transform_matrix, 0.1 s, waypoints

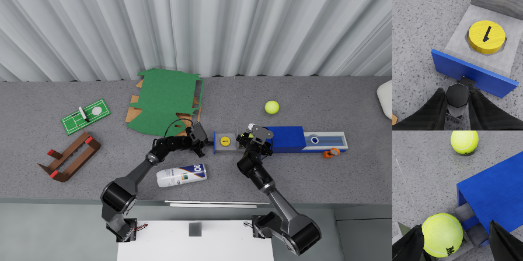R 327 -262 158, 62 -33 -71, -47 -88 -1, 60. L 357 -59 64, 31 -67 -67, -91 -41 0, 20. Camera -1 -4 1056, 38 -1 -92, -3 -100 0
right matrix: 0.625 -0.472 0.621 0.327 -0.340 -0.882 -0.328 -0.262 0.702 -0.006 -0.712 0.158; gripper: 0.060
left matrix: 0.274 -0.911 0.307 0.357 -0.615 -0.412 -0.672 -0.059 0.739 -0.004 -0.674 0.064; gripper: 0.020

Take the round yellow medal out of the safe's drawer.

right matrix: 0.618 -0.469 0.631 0.333 -0.282 -0.882 -0.379 -0.251 0.734 0.057 -0.677 0.150
left matrix: 0.271 -0.913 0.304 0.357 -0.625 -0.407 -0.665 -0.059 0.732 -0.010 -0.682 0.064; gripper: 0.001
